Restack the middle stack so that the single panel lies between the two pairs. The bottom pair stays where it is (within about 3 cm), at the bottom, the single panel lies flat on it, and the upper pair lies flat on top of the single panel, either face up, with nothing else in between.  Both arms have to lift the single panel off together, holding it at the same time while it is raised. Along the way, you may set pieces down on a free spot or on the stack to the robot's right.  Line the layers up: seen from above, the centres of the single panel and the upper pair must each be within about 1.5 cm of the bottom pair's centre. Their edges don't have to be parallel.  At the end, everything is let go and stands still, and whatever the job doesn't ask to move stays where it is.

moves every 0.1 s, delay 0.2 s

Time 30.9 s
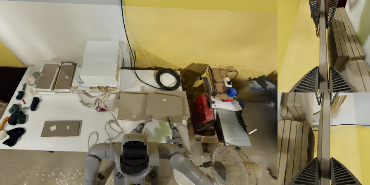C560 R572825372476497597497400496028e596765234 L531824373564506577493600498024e420792248

R530494502501500500490e497502499 L530499505500501500490
R529500502e493508499 L529504505
R526508499500501501490 L526511503499500500490
R518511501 L518515503
R513510503501499501490 L513514504499499500490
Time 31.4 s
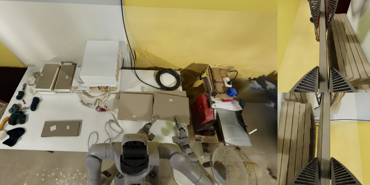C560 R587827372477498597497400498028e596766235 L546826373565506576493600497024e430796252

R506509502499499501490e490513503 L506513503
R501508501498500501490e488510497 L501509502498500501490
R499508499497501502490 L499508501497500501490
R499508499497500501490 L499509501497500501490
R499508500497499501490 L499508501497500501490
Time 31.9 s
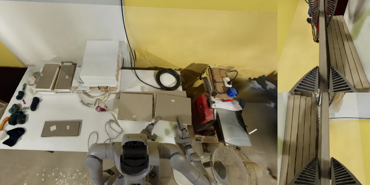C560 R592831373477499597498400498028e594771237 L551831374564508576494600495024e435797254

R499509499497499501490e491506497 L499508500497500500490
R499506499e490506497 L499506500498500500527
R499504499 L499504501499500500527
R499502500 L499503501499500500524
L499502501
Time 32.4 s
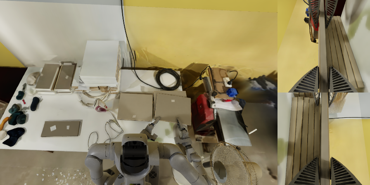C560 R592834372476502597499400502028e592772237 L551834374564511576493599491036e435797254

hold
L498501501
hold
L494499490
L489497480
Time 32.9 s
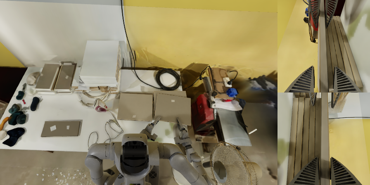C560 R592835372476502597499400502028e592772237 L551835374564512576493599491049e434797254

L481498473
L475498472
Re491505497 L482500480
Re490506496 L478502488500499501518
L468502494500498501518
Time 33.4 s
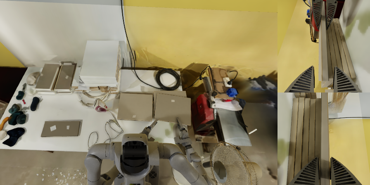C560 R591835373476503597499400502028e592773237 L543833365564512576493599491049e428793246

L475502494499499501509
L476502494499499501500e481492494
L470503494499498501500e479490493
Re490506497 L465505495499497501500
Re489506497 L466505495499497501500
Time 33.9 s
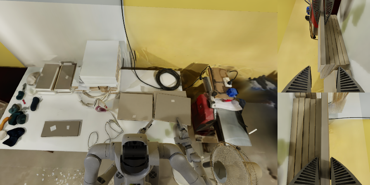C560 R591835372476503597499400502028e590774236 L530833363562513577492599490066e420789242

L465505496499497501500
L468504496499497501500
L468505498500496500500
L465506500500495500500
L468508500500495500500
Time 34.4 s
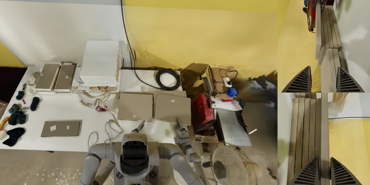C560 R591835372476502597499400502028e587775236 L513835363557515581492599488066e412784238

Re491505498 L470508501501494500500
Re491505498 L468510504501493500500
L469510505501493499500
L482505502501496499500
L486505501500497500500
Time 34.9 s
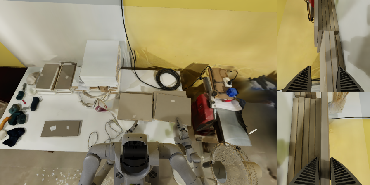C560 R591835372476502597499400502028e585777236 L496839365548513586494599488066e409781236

L484506502500497500500
L483506502
Re492504499 L487505501501498500500
Re491505499 L491504501
L492504501
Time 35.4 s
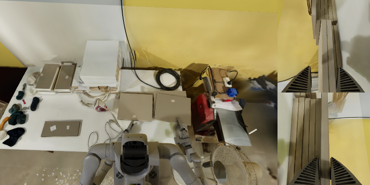C560 R592835372476503597499400502028e585777236 L488842367544512589495599489066e409780235

L493502501
L495503499
L495503499
L495503500
L496503500
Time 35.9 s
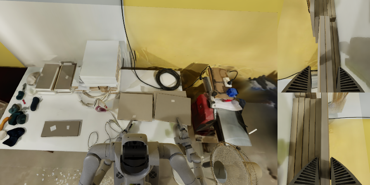C560 R591835372476502597499400502028e583778236 L485843367543512589495599489066e408780236

Re493503499 L497502500
Re493503499
hold
hold
hold
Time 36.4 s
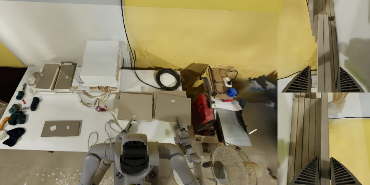C560 R591835372476502597499400502028e582779236 L484844367543512589495599489066e408781237

L503501506
L505501513500499500500
L509501518
L510502521
L510502522
L510501522
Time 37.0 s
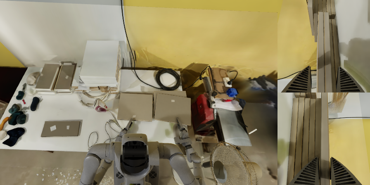C560 R591835372476502597499400502028e582779236 L486845372543512590495599489066e409783239

Re494503499 L508500517
Re493504499 L507500512500499500500
L505501505500499500460
L502500501500500500460
L501498501501500500460
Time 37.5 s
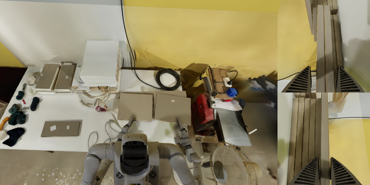C560 R591835372476502597499400502028e580780236 L489846380542512590495599489057e412788244

L501497501501500500460
L501497501501500500460
L501486502496500500490
L501475504491500500490
L501468504489500500490
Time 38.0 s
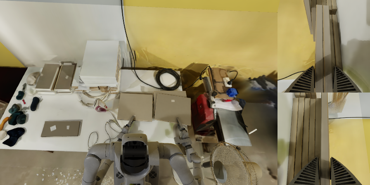C560 R591835372476502597499400502028e580780236 L489846380542514590495599487048e413788244

L501468503489500500490
L501468506489500499490
L501468508489500499490
L501467510489500499490
L501466511490500500490
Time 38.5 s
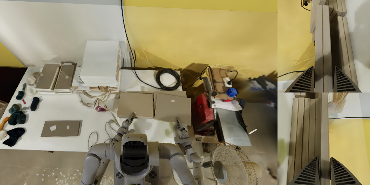C560 R591835372476502597499400502028e580780236 L489834383541533585494594466047e411784240

R500496500502500500490e494504501 L501466514490500500490
R500492500504500501490e493506502 L501466517490500499490
R500488501505500502490 L501465519491500499490
R500485502506500502490 L501465520491499499490
R501487493504499501490 L501466522491499499490
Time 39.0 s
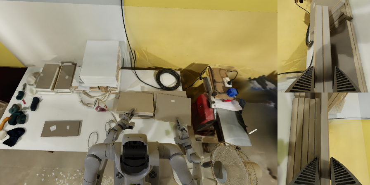C560 R591834372476500597499400500028e579781237 L490822387541552575492584446047e414790249

R501491483502498501490 L501467524491499499490
R502493477500497500490 L501468525490499499490e422478628
R503492477500496501490 L501468525490499499490e378426661
R502494486e499498497 L491481518493499502490e391421631
R499496488e495501497 L474486524491496506490e416405620
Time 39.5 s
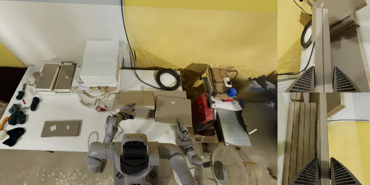C560 R592830366473497596500400497028e580780235 L495810394544564564493573432046e414796280

R497495488501499501490 L470487527491496507490e445409597
R496494487 L473482530493496506490e471428568
R498494492 L480484525498496503490
R498494493502499501490 L491488517499497501490
R498494493e496502500 L497491511498499500490e498479517
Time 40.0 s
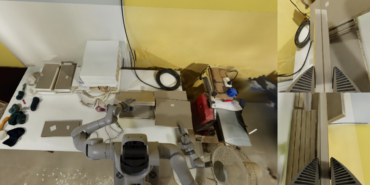C560 R591830360470497595500400497028e579778233 L492804401541574553491562422045e388767324

R499495493501499501490e495502499 L497490511498499500490e497477517
R499494495 L497491510498499501490
R499494497 L497492509
R499494497502499501490 L499492509499499500490
R499494496 L500493508499499499490e497482509
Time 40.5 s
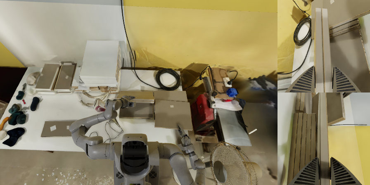C560 R590830357469498595500400498028e578778232 L491801405540577550491557419045e387758331

R499494496 L500492508499500499490e496478510
R499494497 L497492508499500501490
R499495498e495503500 L497495506
R499494499e495503501 L499496504
R499494501 L499497503
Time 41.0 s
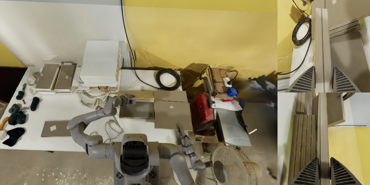C560 R590830355468497595500400497028e578778232 L491800406540579547491554417045e386752334

R500493502 L499497503
R500493502 L499497503
R500494501 L499497503
R501495501 L499497503
R501497501 L500497503
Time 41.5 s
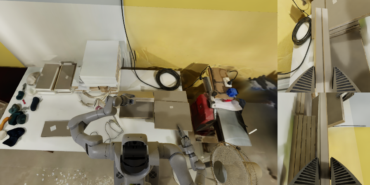C560 R590829355468497595501400497028e577778232 L491800407540579547491554416045e386751335

L500498502
L500498502
L500498501
L500498501
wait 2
R485501503500498500490
R470501506500496500490
R474503505499496499490
R475504503499497499490
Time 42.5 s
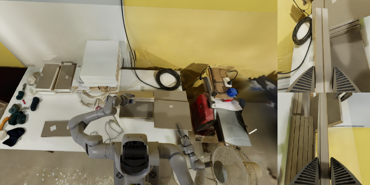C560 R587828356466495594502400495028e577779232 L491799407539579547491554417045e386751335

R468504503499497499490
R466506502499497499490
R468505500
R465504499
R467504498
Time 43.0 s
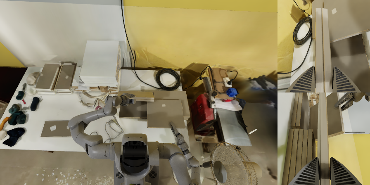C560 R572828359462495592502400495028e572779230 L491799407540579547491555417045e386751335

R468504497
R465504498
R463504497
R465504498
R464504498
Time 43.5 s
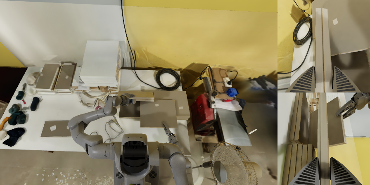C560 R556828360462495592502400495028e563778226 L491799407540579547491555417045e386751335

R462503497
R462502497
R462503498
R463503498
R464503498
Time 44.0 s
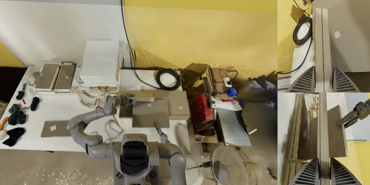C560 R538828360462495592501400495028e553777223 L491799407540579547491555417045e386751335

R463503498e487495496
R466502498e490495496
R466502498
R464503498
R472502499
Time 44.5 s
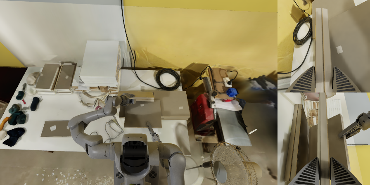C560 R520828360462495592502400496028e546775222 L491799407540579547491555417045e386751335

R475502500
R471502500
R470502499
R478503501
R485516507e499509508
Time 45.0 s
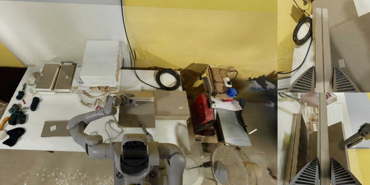C560 R506828360462495592502400496028e539774223 L491799407540579547491555417045e386751335

R489529511498500499490e501517516
R495528520497500498490
R497520526497499498490
R498510517
R498508515498499499490
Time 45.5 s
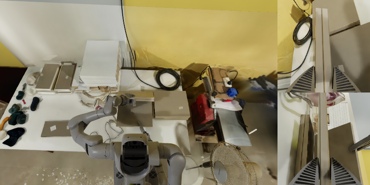C560 R503837366462499593500400499028e538779228 L491799407540579547491555417045e386751335

R498511516497499498490
R499509513
R498507508497499499490
R497510505495499498490
R498512504495499496490
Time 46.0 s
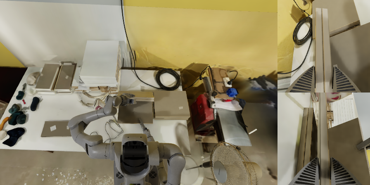C560 R504841374462502593499400502028e538783233 L491799407540579547491555417044e386751335

R498515503494499496490
R498515502494499497490
R498515501494500497490
R498514500495500497490
R498514500495499497490
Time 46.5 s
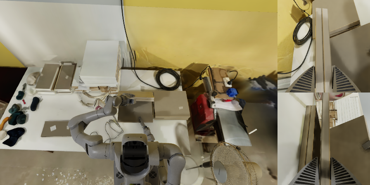C560 R504843377462508592497400508028e538784233 L491799407540579547491555417044e386751335

R498514499495499497490
R498514499495499497490
R498512499496499498490
R498510498497499498490
R498509497498500498490
